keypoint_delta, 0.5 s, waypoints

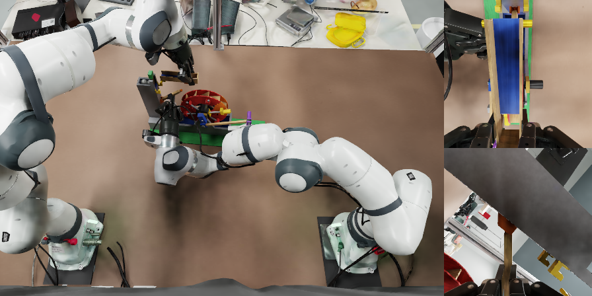R -186 882 661, -1 -15 99, -64 -76 -12, 9. L -95 769 663, 23 97 -3, 9 1 100, 31. Camera 1092, 2 90 45, 100 -2 0

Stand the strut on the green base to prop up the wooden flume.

R500500500494493499506507501 L493512501497501470502501530
